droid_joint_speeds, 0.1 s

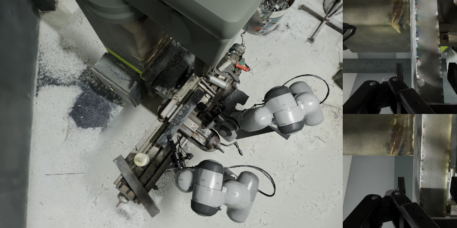R joints 58 35 -4 -135 -115 96 83, 498 -12 49, 99 -16 0, -1 0 -100, 54. L joints 14 30 9 -153 -123 84 91, 491 279 50, 83 -56 0, 1 0 -100, 53. Camera 414 355 1410, 11 -14 -98, -79 -61 0

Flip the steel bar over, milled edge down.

[0.01, 0.01, 0.00, 0.00, 0.02, -0.01, -0.01, 0.38, 0.00, 0.00, -0.01, 0.02, -0.01, 0.01, -0.01, 0.39]
